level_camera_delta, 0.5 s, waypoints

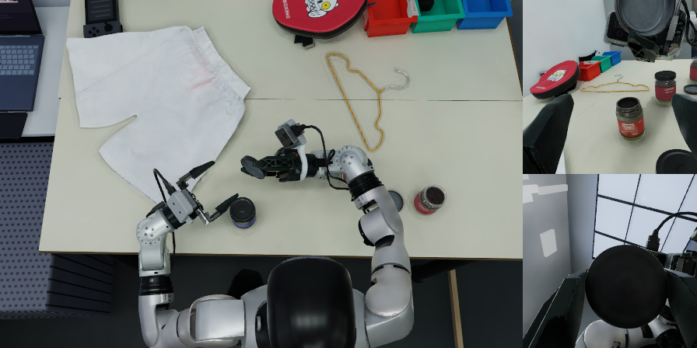R -28 862 297, -91 -39 -15, -42 90 14, 55. L -93 928 290, 80 -11 59, 60 16 -78, 75. Camera 1109, -1 95 31, 100 1 0

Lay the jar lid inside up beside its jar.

R472515504486502500459 L498475489513490488501
